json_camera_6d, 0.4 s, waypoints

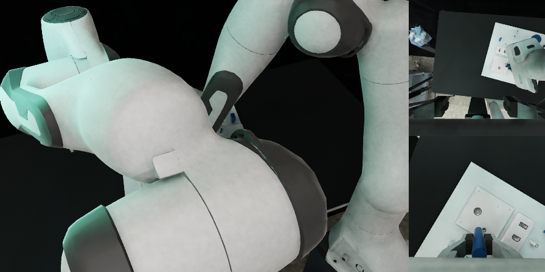R -91 77 1141, -2 68 73, -68 -54 49, 15. L -221 5 869, -2 69 73, 89 -32 33, 78. Camera 961, 0 -69 -72
{"right": {"position": [-0.091, 0.077, 1.141], "rotation": [-0.729, 0.490, -0.477, -0.684, -0.544, 0.487], "gripper": 0.015}, "left": {"position": [-0.221, 0.005, 0.869], "rotation": [-0.457, -0.653, 0.604, 0.889, -0.321, 0.326], "gripper": 0.078}}

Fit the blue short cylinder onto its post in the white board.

{"right": {"position": [-0.115, 0.113, 1.147], "rotation": [-0.729, 0.496, -0.472, -0.684, -0.526, 0.505], "gripper": 0.000}, "left": {"position": [-0.221, 0.005, 0.869], "rotation": [-0.457, -0.653, 0.604, 0.889, -0.321, 0.326], "gripper": 0.078}}
